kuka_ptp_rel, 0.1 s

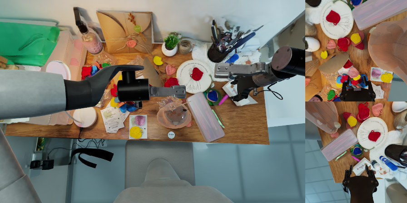R joints 98 69 -111 -107 25 42 62, 371 -283 114, 2 14 -99, 98 -19 0, 54. L joints -105 25 127 -108 -76 56 -6, 369 81 66, 17 0 -99, -99 -2 -17, 56. Camera 193 29 756, 22 0 -98, -4 -100 -1

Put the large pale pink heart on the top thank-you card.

R: GRIP(53.4)
L: PTP_REL {A1 -0.86, A2 -1.15, A3 1.41, A4 0.62, A5 -0.86, A6 -1.48, A7 -0.22}
L: GRIP(54.9)
